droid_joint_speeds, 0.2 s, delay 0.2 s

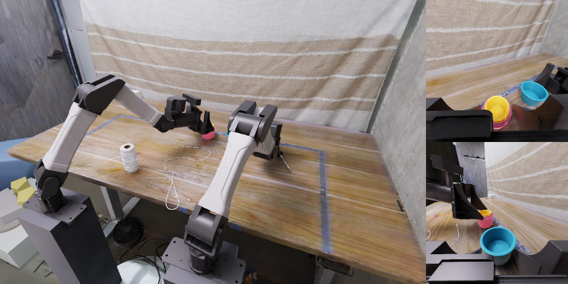R joints -10 143 84 45 -73 -12, 546 -180 11, 43 90 -7, 90 -44 -3, 74. L joints -28 131 81 37 0 0, 553 -36 55, 86 -45 -23, -46 -89 0, 74. Camera -293 -387 539, 80 30 -53, 35 -94 0

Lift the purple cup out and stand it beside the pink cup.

[0.00, 0.00, 0.00, 0.00, 0.00, 0.00, 0.00, 0.01, -0.01, 0.00, 0.02, 0.01, 0.00, 0.07]
